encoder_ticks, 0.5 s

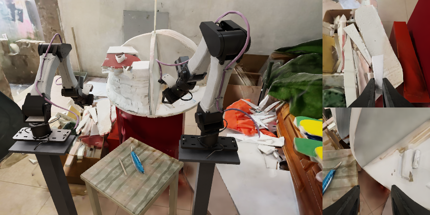R joints 23 79 25 4 -17 -25, 269 -146 645, 45 51 -74, 79 -62 6, 36. L joints 4 148 65 39 6 5, 510 333 469, 73 -4 -68, -6 -100 0, 8. Camera -647 -187 1158, 85 6 -52, 7 -100 0
2307,2947,2332,2091,1855,1768,36,2099,3731,2792,2493,2113,2106,8

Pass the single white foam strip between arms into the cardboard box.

2271,3027,2383,2098,1910,1799,37,2085,3903,3023,2409,1978,1979,0
